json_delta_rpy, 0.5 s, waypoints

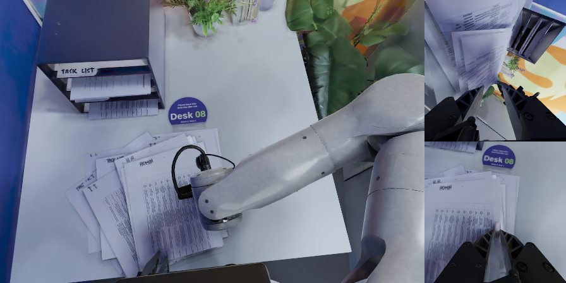R 271 -15 99, 33 5 -94, 15 -99 0, 8. L 103 98 97, 90 -34 -26, 38 36 85, 34. Camera 95 -14 853, 35 -4 -93, -10 -99 0

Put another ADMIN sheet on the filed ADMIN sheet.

{"right": {"position": {"x": -17.7, "y": -9.4, "z": 41.2}, "rotation": {"roll": 3.1, "pitch": 0.6, "yaw": -13.5}, "grip": 0.00}, "left": {"position": {"x": -25.3, "y": -1.5, "z": -9.8}, "rotation": {"roll": 1.1, "pitch": 0.6, "yaw": -1.7}, "grip": 0.42}}
